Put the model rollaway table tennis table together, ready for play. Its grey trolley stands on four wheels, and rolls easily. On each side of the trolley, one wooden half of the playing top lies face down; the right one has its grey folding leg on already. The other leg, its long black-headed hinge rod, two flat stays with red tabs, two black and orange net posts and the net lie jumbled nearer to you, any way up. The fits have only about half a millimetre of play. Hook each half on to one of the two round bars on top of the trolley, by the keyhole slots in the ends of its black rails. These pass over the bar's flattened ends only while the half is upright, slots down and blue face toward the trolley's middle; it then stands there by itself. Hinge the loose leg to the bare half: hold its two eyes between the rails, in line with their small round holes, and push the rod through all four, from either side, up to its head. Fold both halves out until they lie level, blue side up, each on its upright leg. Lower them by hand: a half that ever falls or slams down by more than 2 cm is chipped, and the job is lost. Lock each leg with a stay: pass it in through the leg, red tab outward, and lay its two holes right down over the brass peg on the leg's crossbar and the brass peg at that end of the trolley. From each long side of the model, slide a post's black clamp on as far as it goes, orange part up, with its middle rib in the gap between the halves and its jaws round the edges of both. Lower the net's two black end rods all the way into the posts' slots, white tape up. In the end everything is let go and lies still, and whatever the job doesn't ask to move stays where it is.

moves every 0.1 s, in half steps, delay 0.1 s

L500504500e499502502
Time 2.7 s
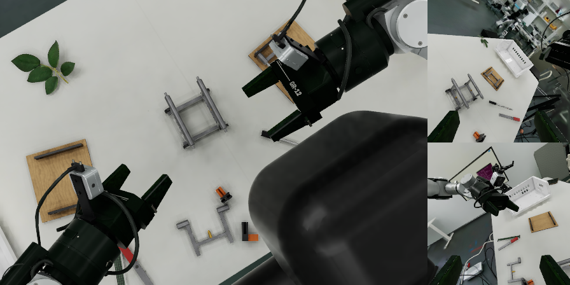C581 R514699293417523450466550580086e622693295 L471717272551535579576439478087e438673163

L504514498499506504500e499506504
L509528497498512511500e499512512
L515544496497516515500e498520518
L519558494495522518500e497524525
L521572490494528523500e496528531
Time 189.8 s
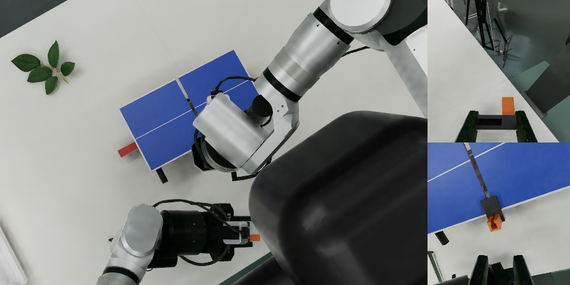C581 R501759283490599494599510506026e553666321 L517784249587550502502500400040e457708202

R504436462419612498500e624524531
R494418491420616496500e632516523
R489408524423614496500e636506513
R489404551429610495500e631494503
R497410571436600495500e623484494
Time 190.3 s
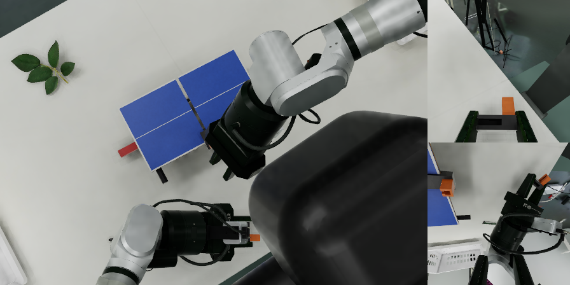C581 R500739278460577451555478420026e582669327 L517784249587550502502500400040e457708202

R505418578445584496500e604478489
R509434576456570497500e584476487
R510452560468552497500e561478489
R510472536481528499500e537486492
R504490515493510500500e515494496
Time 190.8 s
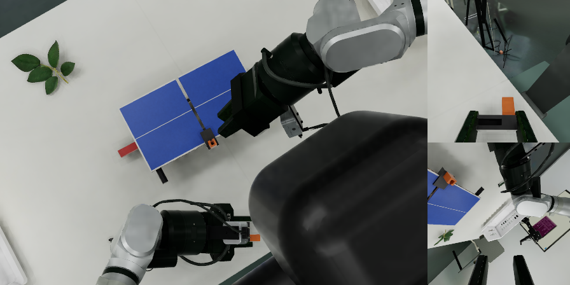C581 R501722295432559457501441419026e604665325 L517784249587550502502500400040e457707202

R501498503
hold
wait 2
L488480528510498500490e491494503
L461428597539496495490e472482510
L425354674577494494490e452466518
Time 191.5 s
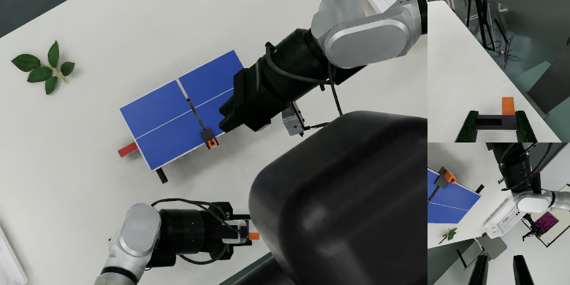C581 R501721296431558458498440420026e605664325 L515780253587549505502507400040e455706203

L400288706600494496490e438452520
L398252685607496500490e436446519
L417266635594500504490e447450514
L451338575563502504490e467466509
L482430526525500503490e486486503
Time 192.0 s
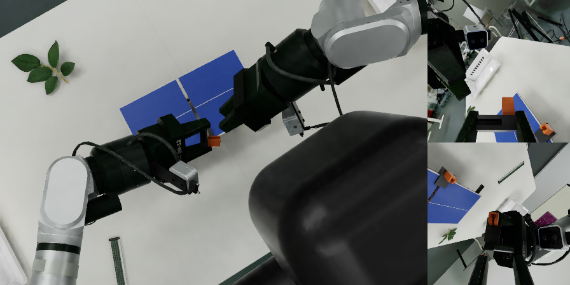C581 R501721296431558458499440420026e605664325 L494730293588528539504576436040e443696206

L497486505
hold
hold
hold
R497504498
R492508494
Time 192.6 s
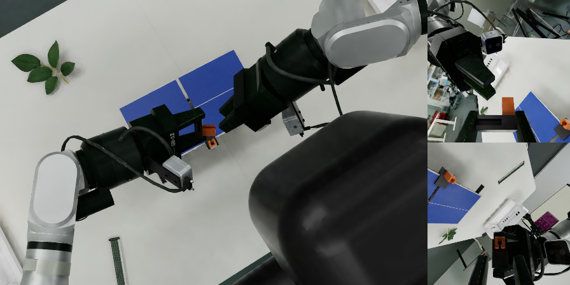C581 R501721296431558458498440420026e605664325 L493724295588526541504580440040e441694207

R492506497
R491504499
R489506498
R489506495
R491506496
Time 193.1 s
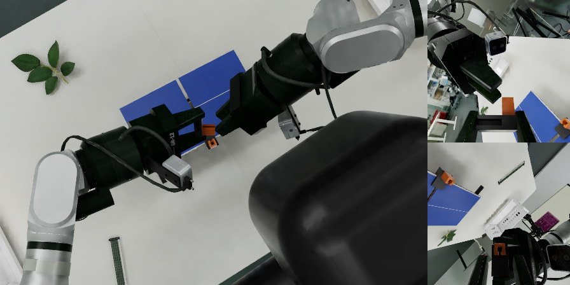C581 R499723294431558457498440420026e604666325 L493724295587526541504580441040e441694207

R492504497
R494504498
R494504498
R491504499
R491504499
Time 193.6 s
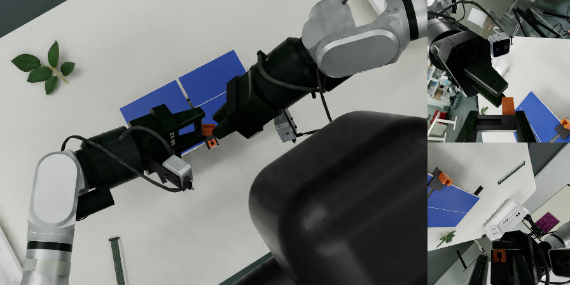C581 R498725293431558457498440420026e602667325 L493724295587526541504580441040e441694207

R491504499
R494504498
R492502497
R492502497
R492504497
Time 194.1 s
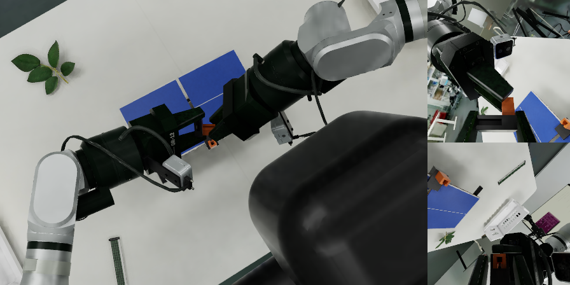C581 R497726293431558457498440420026e600668325 L493724295587526541504580441040e441695207

R493504500
R493504500
R494504498
R496502499500500500474
R497500501500500500474
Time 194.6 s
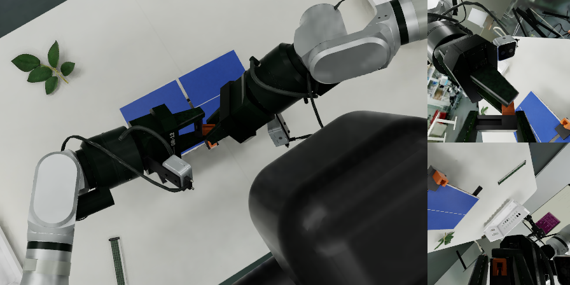C581 R496727292431558457498440420020e599669325 L493724295587526541504580441040e441695207

R497498501500500500487
R497498501500500500488
R497498501500500500488
R497498501500500500488
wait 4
L501500498500502500515
L501500498500502500515
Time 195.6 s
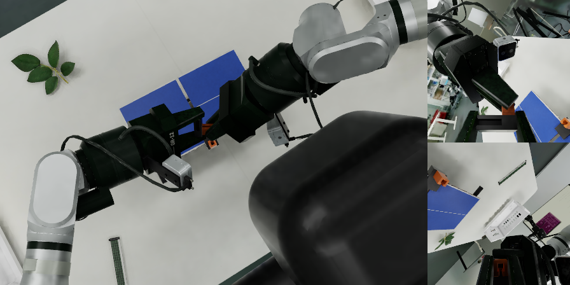C581 R495727292431559457498440420014e599669325 L493724295587526541504580441040e441694207

L501500498500500500513
hold
hold
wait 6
L467492487e491490489
L407474458e474472468
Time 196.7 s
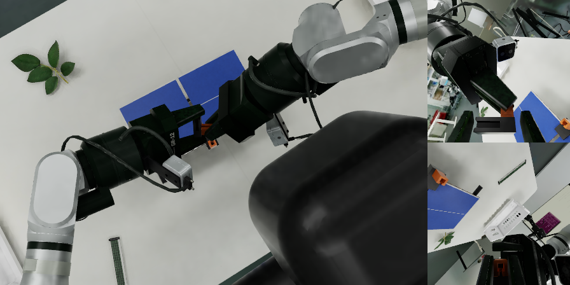C581 R495727292431558457498440420014e599669325 L492724294588526541504580441053e441694206

L392468453e468466461
L436482476e483480479
L486496495
hold
hold
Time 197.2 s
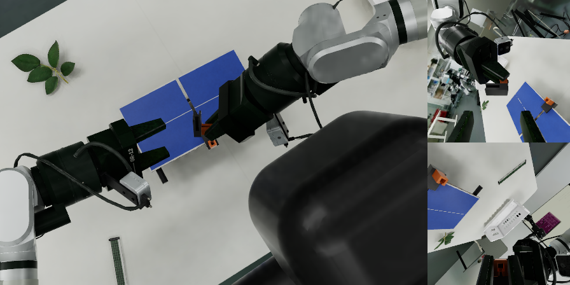C581 R495727292431558457498440420014e599668326 L477720288587526541504580440053e437690201

hold
R497494505511496502490 L498506499504498498460
R494490513523492506490 L497514498506494495460
R490486518532490507490 L497520498508490491460
R488486521535488509490 L497524501510486490478
R486486520536486508490 L498526503508486491495
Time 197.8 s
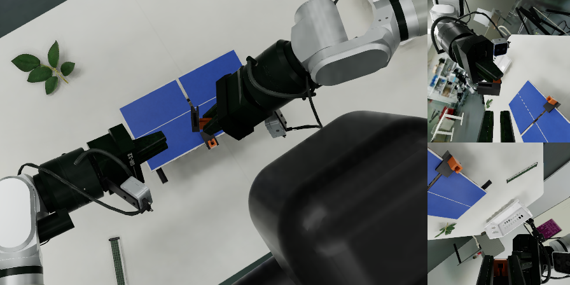C581 R494725295431562464505454411014e598666327 L477723288586521546509583445003e439693199

R488492521537486506490 L501528503508486491500
R488496521537484506490 L502526504507486493500
R486500520535484505490 L504526505505484493500
R486500520534484504490 L504524505505484493500
R488500518534484504490 L505526503506486495500
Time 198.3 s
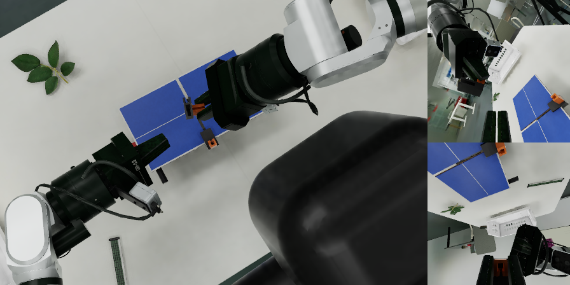C581 R491724301431569477519486403014e595663328 L477730289581513558521586453000e445699195

R486504520535484502490 L505526503505486496500
R488506518536482500490 L505526503503486495500
R486506520536482500490 L506526502502488497500
R486508520534484499490 L506526502502488497500
R486510520536484498490 L506526502501486498500
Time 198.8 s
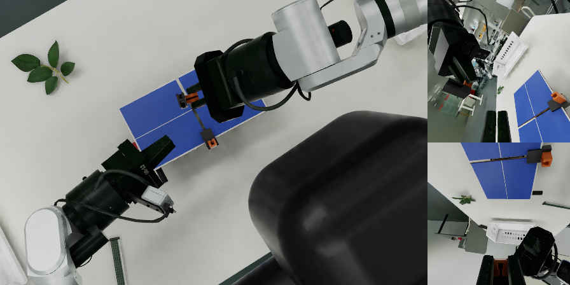C581 R488725306433573489534517407014e590662329 L478736289574508567528587459000e452704192

R486510520536482498490 L506526502499486497500
R486512520534482497490 L509524501501488498500
R487514523535482495490 L509526501500488500500
R488516521533482494490 L509526501500488500500
R486516520533482494490 L510526500500490500500
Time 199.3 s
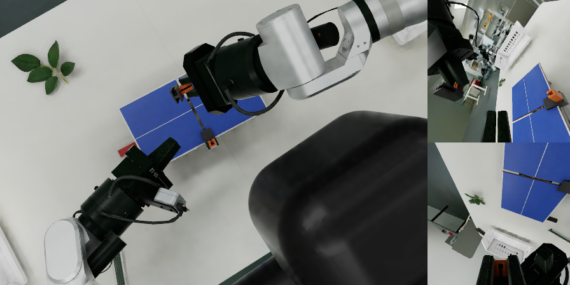C581 R485728312436577503548543424014e584663329 L480743289566507575533587463000e458707189

R486516520534480492490 L512526501498490499500
R486518520533480491490 L510526500497490501500
R491512513519490494490 L507516500499494502500
R492512512519490494490 L507514500500494500500
R490516518527484492490 L509518501500492500500
